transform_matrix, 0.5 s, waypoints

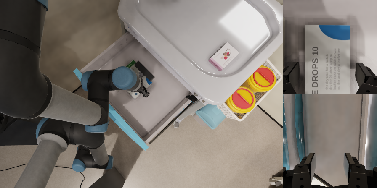R 274 22 -367, 77 1 64, -64 0 77, 36. L 522 0 -159, 25 0 -97, 1 -100 0, 68. Camera 350 -197 755, 16 17 -97, 73 -68 0
right matrix: -0.009 -0.639 0.769 0.274 1.000 -0.004 0.008 0.022 -0.002 0.769 0.639 -0.367; gripper: 0.036
left matrix: 0.968 0.007 0.249 0.522 0.006 -1.000 0.004 0.000 0.249 -0.002 -0.968 -0.159; gripper: 0.068

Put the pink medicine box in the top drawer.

right matrix: -0.008 -0.638 0.770 0.274 1.000 -0.004 0.007 0.022 -0.002 0.770 0.638 -0.367
left matrix: 0.968 0.007 0.251 0.528 0.007 -1.000 0.002 0.025 0.251 0.000 -0.968 0.015
